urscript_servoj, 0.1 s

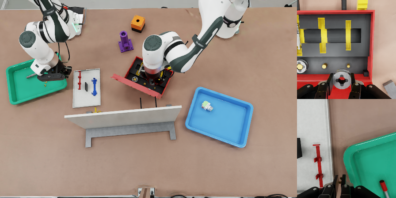R joints -5 -4 16 -161 6 157 1, 360 -459 64, -1 0 -100, 8 -100 -1, 11. L joints -27 31 -25 -108 19 135 144, 416 46 88, 2 1 -100, 44 90 2, 36. Camera 850 35 1043, -33 -1 -94, 0 100 -1
servoj([-0.0926, -0.0708, 0.2797, -2.8139, 0.1072, 2.7444, 0.0193]) # right
rq_move(224) # right
servoj([-0.4674, 0.5407, -0.4427, -1.8833, 0.3367, 2.3527, 2.5046]) # left
rq_move(153) # left

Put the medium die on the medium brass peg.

servoj([-0.1393, -0.0672, 0.2299, -2.7904, 0.0696, 2.7282, -0.0616]) # right
rq_move(255) # right
servoj([-0.4559, 0.4853, -0.4860, -1.8883, 0.2827, 2.3007, 2.5055]) # left
rq_move(255) # left
